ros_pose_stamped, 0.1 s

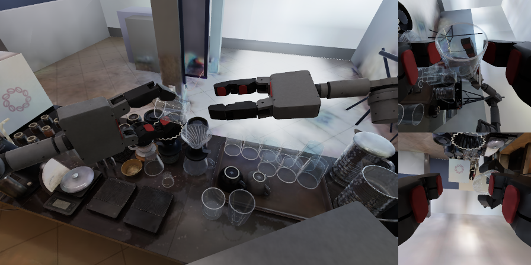R 629 -239 356, 48 84 -24, -87 48 -7, 106. L 637 -89 355, 28 -96 -1, -12 -4 99, 56. Base. Head -18 42. Camera 133 -18 702, 70 -23 -68, -31 -95 0
right_pose: {position: {x: 0.6289, y: -0.2391, z: 0.3557}, orientation: {x: -0.418, y: 0.666, z: 0.290, w: 0.546}}
right_gripper: {position: 0.1059}
left_pose: {position: {x: 0.6373, y: -0.0889, z: 0.3552}, orientation: {x: 0.708, y: 0.053, z: 0.144, w: 0.690}}
left_gripper: {position: 0.0565}
base: {forward: 0.0000, left: 0.0000, turn_left: 0.000}
head: {pan: -0.313, tilt: 0.732}

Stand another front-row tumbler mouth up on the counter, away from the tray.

right_pose: {position: {x: 0.6119, y: -0.2773, z: 0.3555}, orientation: {x: -0.502, y: 0.684, z: 0.246, w: 0.469}}
right_gripper: {position: 0.1056}
left_pose: {position: {x: 0.5767, y: -0.0851, z: 0.3527}, orientation: {x: 0.711, y: -0.055, z: 0.161, w: 0.682}}
left_gripper: {position: 0.0454}
base: {forward: 0.0000, left: 0.0000, turn_left: -0.001}
head: {pan: -0.312, tilt: 0.730}
